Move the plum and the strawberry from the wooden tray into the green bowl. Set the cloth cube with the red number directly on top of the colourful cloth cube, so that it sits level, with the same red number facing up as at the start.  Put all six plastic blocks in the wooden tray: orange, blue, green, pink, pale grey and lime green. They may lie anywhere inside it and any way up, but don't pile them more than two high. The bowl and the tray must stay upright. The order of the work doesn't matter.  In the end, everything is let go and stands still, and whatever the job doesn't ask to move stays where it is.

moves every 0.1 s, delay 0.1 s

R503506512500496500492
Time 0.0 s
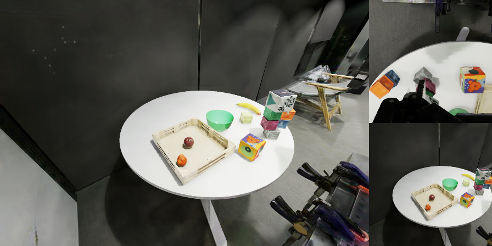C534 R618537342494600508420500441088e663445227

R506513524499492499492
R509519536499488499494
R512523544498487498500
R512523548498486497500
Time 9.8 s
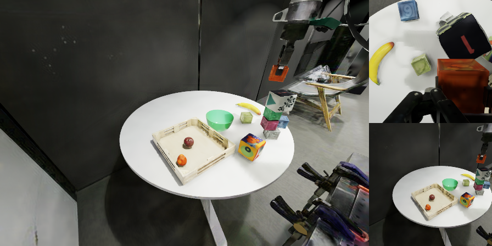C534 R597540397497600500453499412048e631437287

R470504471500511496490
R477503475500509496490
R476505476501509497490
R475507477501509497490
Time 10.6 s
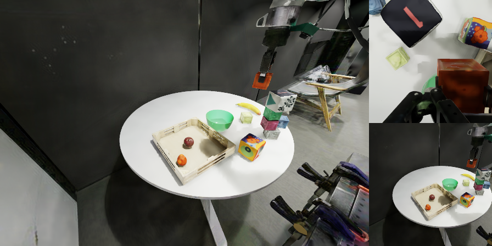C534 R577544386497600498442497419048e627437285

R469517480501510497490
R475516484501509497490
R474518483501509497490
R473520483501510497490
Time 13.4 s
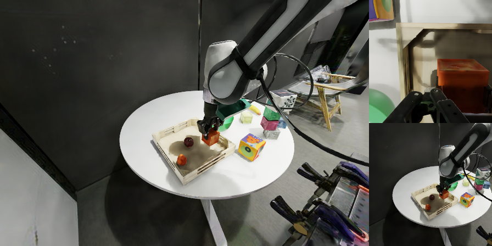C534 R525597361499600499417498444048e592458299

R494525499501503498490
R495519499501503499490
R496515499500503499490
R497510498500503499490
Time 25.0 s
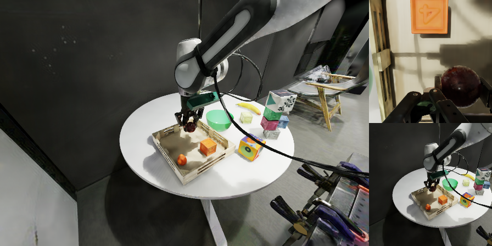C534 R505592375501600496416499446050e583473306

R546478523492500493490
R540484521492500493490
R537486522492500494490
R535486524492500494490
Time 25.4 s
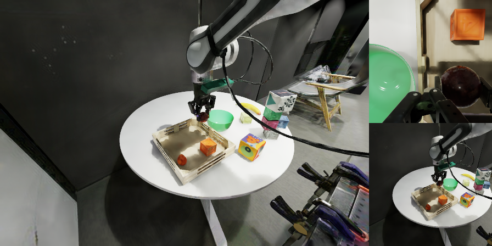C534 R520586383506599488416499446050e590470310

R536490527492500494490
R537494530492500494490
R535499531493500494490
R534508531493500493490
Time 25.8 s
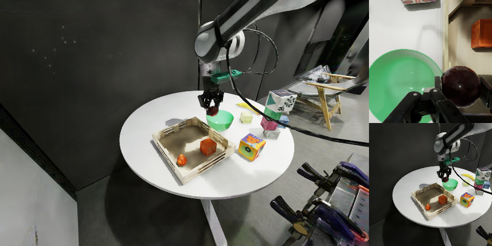C534 R532582390511597480416498446050e593471315

R533516531493500493490
R531520530493500493490
R523531526495500494490
R516539522496500495490
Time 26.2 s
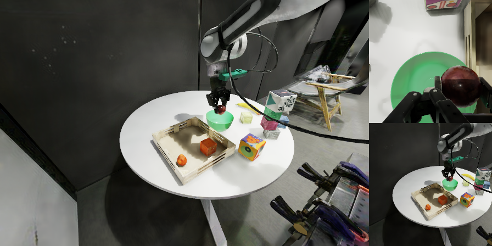C534 R543586397514595473416498446050e595477321

R510541516498500495490
R504541511499500496490
R500536508500500497490
R498530509
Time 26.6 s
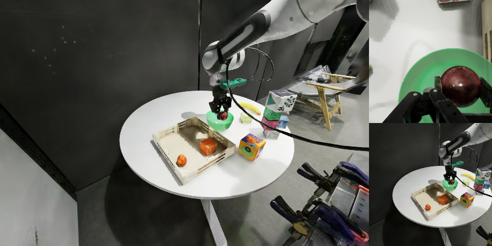C534 R548598399517594470416498446050e594486325

R497524510
R497520510
R497516509
R497512509
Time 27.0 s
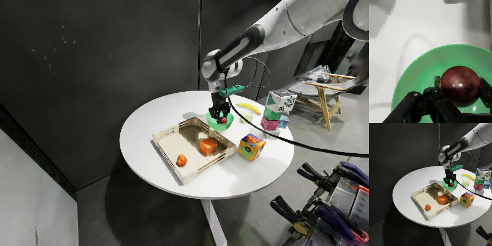C534 R548605400518594470416499446050e593491327

R497511509
R497511509
R497511508
R498511508
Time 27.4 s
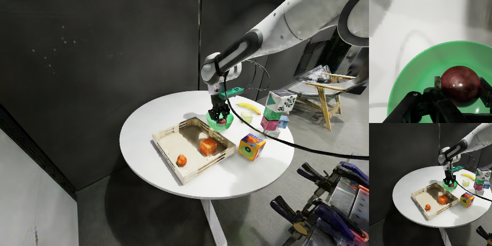C534 R548608400518594470416499446050e593493327

R498511508
R498509508
R498506508
R497504508
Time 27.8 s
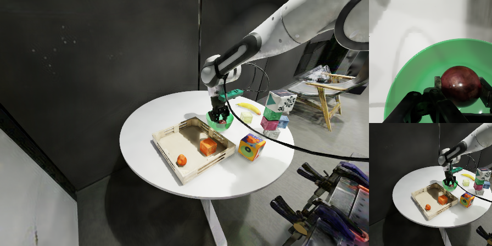C534 R548610400518594470416499446050e593495327

R497503508
R497503507
R498503507
R499503506
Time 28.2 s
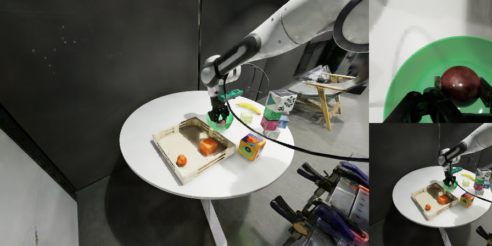C534 R547610400518594471416499446050e593496328

R500502504
R501501502
hold
R501498499
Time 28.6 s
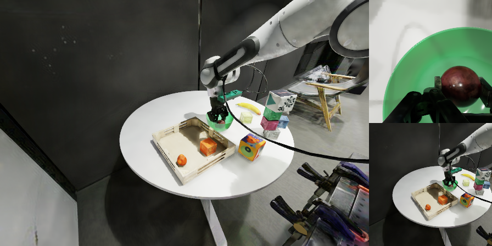C534 R547612402517594471416499446050e593498328

R502497498
R502497498
R502498499
R502499499
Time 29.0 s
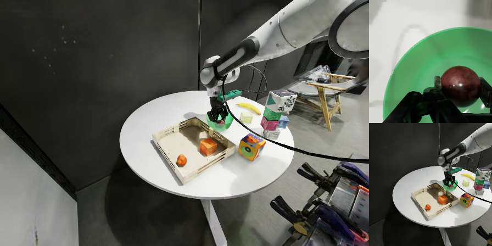C534 R547611402517594471416499446050e593498328

hold
hold
hold
R501498499500500499514
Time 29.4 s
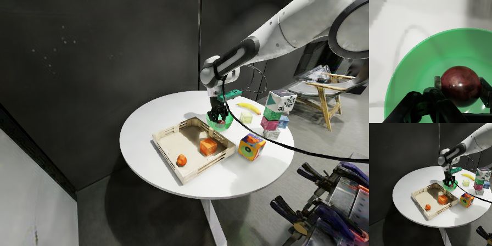C534 R547611402518594471415499447050e593498328

R501498499500499499511
R500497499500499499511
R500497500500499499505
R500484500
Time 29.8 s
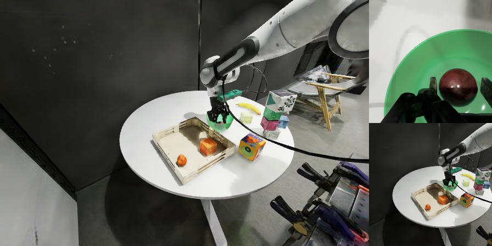C534 R547611402518594470415499447062e593498328

R501472501
R503454500
R505438499
R509429497501501500500
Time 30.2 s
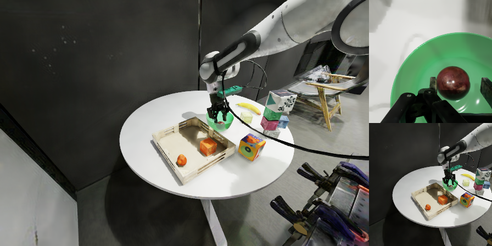C534 R547604402518594470415500447062e593495327

R514426493502502501500
R521429489503504501500
R527432484503505501500
R535436480504506502500
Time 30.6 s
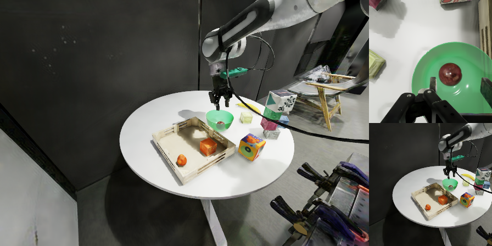C534 R548583404516595473414500449062e596482324

R540440477504506502500
R546445475506508503500
R549450475507509504500
R555457473509510504500
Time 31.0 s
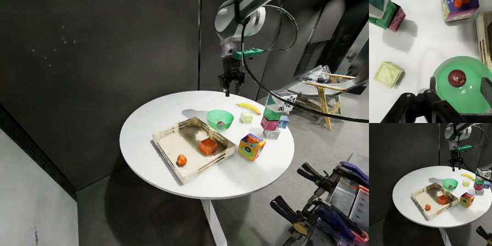C534 R558564402513596475410500456062e603465317

R558462471510510505500
R557472471510509505500
R554479470510509505500
R547485472509508504500
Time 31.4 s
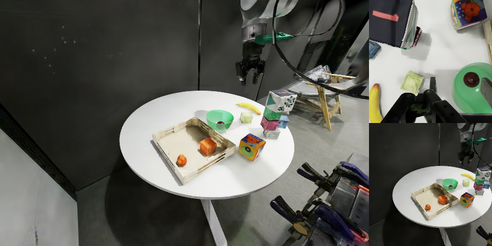C534 R574552399507598482406501466062e614450305

R545490474509508503500
R544493476510508503500
R537495480509506503500
R534497481509505503500
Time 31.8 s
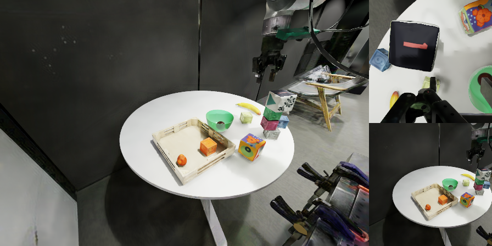C534 R587549394504599488403501475062e623441295

R529499483508505503500
R525500486507504502500
R521501488507503502500
R517501490507503501500
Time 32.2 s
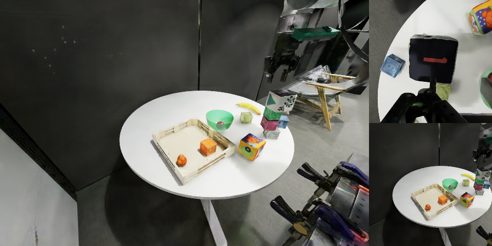C534 R596548391501600493402500481062e629438289

R514501491506502501500
R510501493505501501500
R509501494505501501500
R510502495505501501500
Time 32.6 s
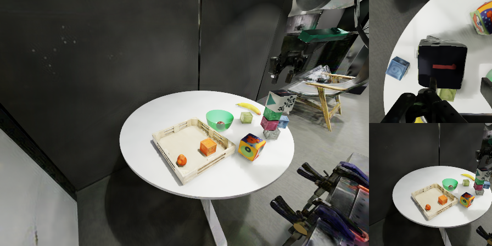C534 R600549389501600495401500484062e632437286

R509502495505501501500
R509503496504500500500
R507503496504499500500
R505502497504499500500
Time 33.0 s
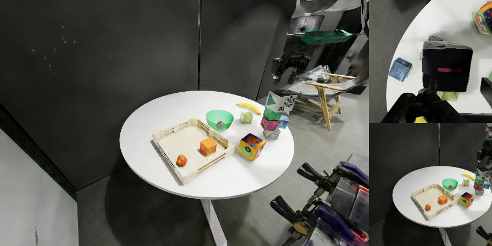C534 R602550388500600497401500486062e633436285

R504501497504499500500
R503499498504499501500
R503499498503499501500
R503498498503499501500
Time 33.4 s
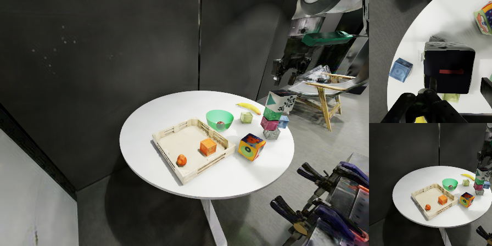C534 R602551388501600497401500486062e633436285

R502498498503499501500
R502498498503499500500
R501499497
R500499498
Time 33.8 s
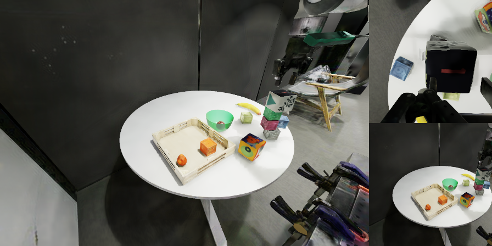C534 R603550388500600499401500486062e634436284

hold
hold
hold
R500501502
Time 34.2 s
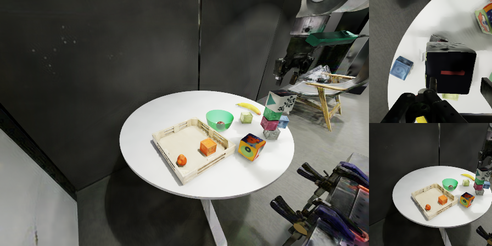C534 R603550387500600500401500485062e634435282

R500501502
R500501502
R499501502
R499501502
R499501502
R503513500500501500526
R507524499500502500526
R507533499499502500524
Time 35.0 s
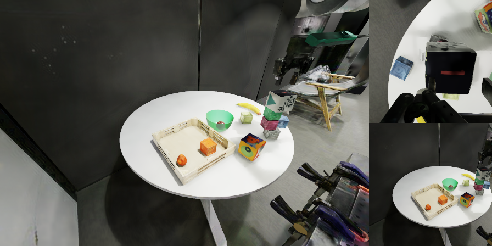C534 R603551387500600500401500485069e634435283

R505536498499501500514
R502532499499501501505
R499526500
R498520500
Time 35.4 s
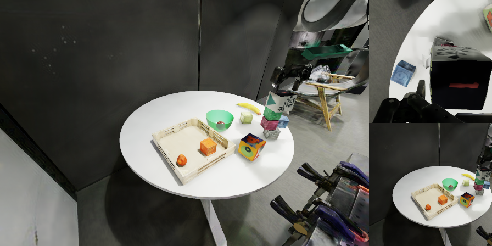C534 R605560387502600500401502487088e632437286

R497516500
R497511500
R497510499
R497510499
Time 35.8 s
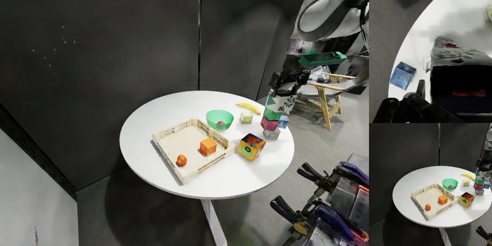C534 R606565387502600500401502487088e631437289

R497510499
R497510499
R497510499
R497508499
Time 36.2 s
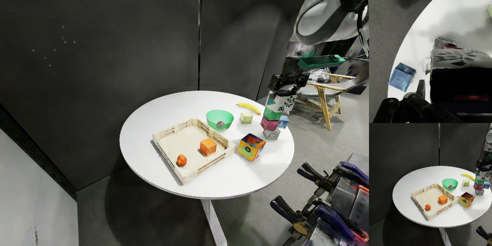C534 R606567387502600500401502487088e630438290

R497506499
R497504499
R496502499499499503500
R497502499
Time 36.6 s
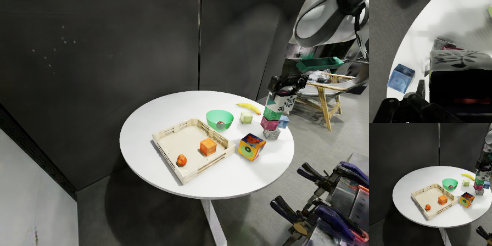C534 R605568387502600500401502488088e629438290

hold
hold
hold
hold
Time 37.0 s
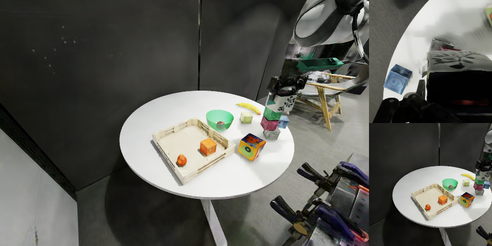C534 R605568387500600499401500487088e629438291

hold
hold
R500499500500500500460
R500498500500500500460
